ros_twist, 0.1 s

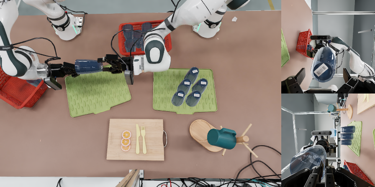R 458 -265 262, -2 100 3, 0 3 -100, 8. L 453 -170 298, 1 -100 -1, 0 -1 100, 90. Camera 891 64 1040, -35 -3 -93, 0 100 -3

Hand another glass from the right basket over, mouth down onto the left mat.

right_twist: {linear: {x: 0.000, y: 0.000, z: 0.000}, angular: {x: 0.00, y: 0.00, z: 0.00}}
right_gripper: {position: 0.000}
left_twist: {linear: {x: 0.006, y: -0.056, z: -0.002}, angular: {x: 0.00, y: 0.00, z: 0.00}}
left_gripper: {position: 0.090}
